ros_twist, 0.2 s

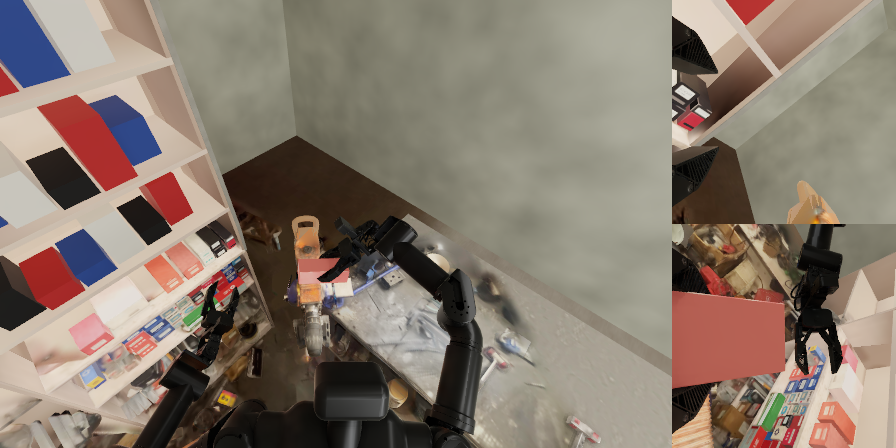R 485 107 302, -33 75 -57, 94 23 -24, 65. L 462 462 199, 100 7 -2, 4 -79 -62, 66. Camera -62 17 1206, 65 4 -76, 7 -100 1

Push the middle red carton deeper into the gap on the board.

right_twist: {linear: {x: 0.004, y: 0.008, z: 0.004}, angular: {x: 0.00, y: 0.00, z: 0.00}}
right_gripper: {position: 0.025}
left_twist: {linear: {x: -0.015, y: -0.075, z: 0.038}, angular: {x: 0.24, y: 0.02, z: -0.30}}
left_gripper: {position: 0.069}
